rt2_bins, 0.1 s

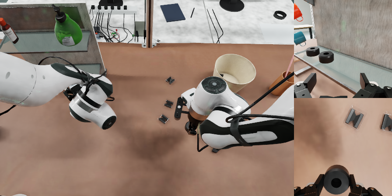R 359 -199 88, 4 0 -100, 97 -22 4, 52. L 565 373 143, 74 63 -22, 65 -76 1, 85. Camera 14 2 887, 53 0 -85, 2 -100 1

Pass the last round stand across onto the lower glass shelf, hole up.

0 132 134 132 128 128 129 222 123 118 129 128 128 122 14
